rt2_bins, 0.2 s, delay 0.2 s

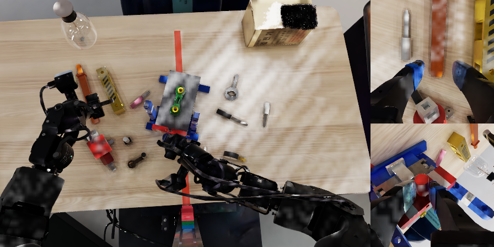R 265 34 92, 55 53 -65, 19 68 71, 14. L 365 257 58, 37 14 -92, 30 -95 -2, 34. Camera 154 1 750, 22 -2 -98, -5 -100 1

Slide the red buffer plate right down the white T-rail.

0 127 128 125 128 128 128 255 128 128 128 128 128 128 163
